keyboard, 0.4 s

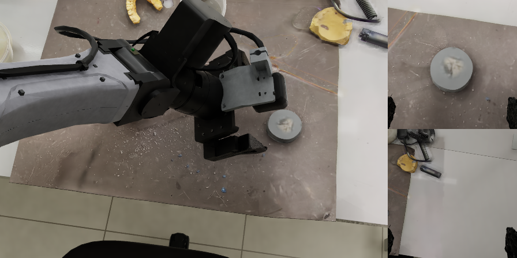R 354 408 282, -2 88 48, 100 1 1, 94. L 72 671 268, 70 71 1, 3 -2 -100, 94. Camera 715, -2 94 35, 100 2 0

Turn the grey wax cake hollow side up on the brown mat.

L> d1
